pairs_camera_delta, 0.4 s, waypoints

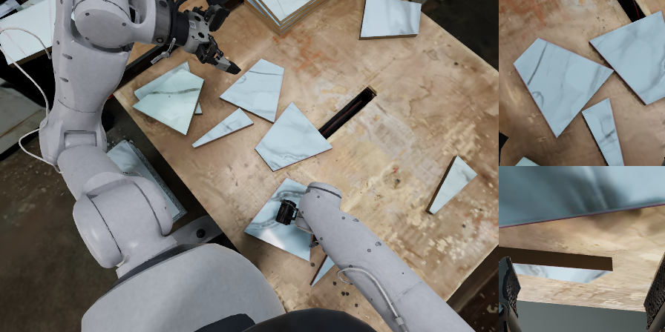R 226 174 699, 32 34 88, 35 -91 22, 98. L -35 -266 513, 81 -6 59, 23 94 -23, 121. Camera 755, 0 -24 -97

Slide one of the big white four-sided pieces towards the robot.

R: position x=+0 y=+1 z=+7 rotation rx=+0.0 ry=+0.4 rz=-0.4 grip=-3
